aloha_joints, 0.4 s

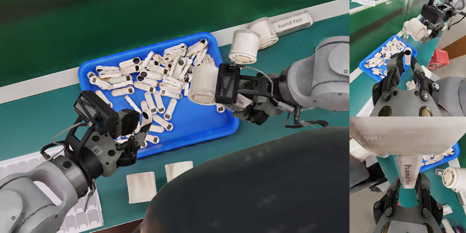R joints 2 -23 -20 -123 -12 -7 41, 312 -126 159, 10 52 -85, 90 -41 -14, 39. L joints 81 -24 -56 -133 26 -6 -21, 310 70 250, 40 -81 -43, -80 -54 25, 15. Camera 183 42 1022, 16 -4 -99, -26 -96 0
[1.415, -0.413, -0.979, -2.328, 0.459, -0.104, -0.359, 0.12, 0.034, -0.403, -0.352, -2.144, -0.209, -0.122, 0.717, 0.33]

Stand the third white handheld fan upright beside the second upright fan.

[1.331, -0.538, -0.968, -2.408, 0.264, 0.232, -0.618, 0.00, -0.028, -0.463, -0.317, -2.102, 0.057, 0.013, 0.656, 0.00]
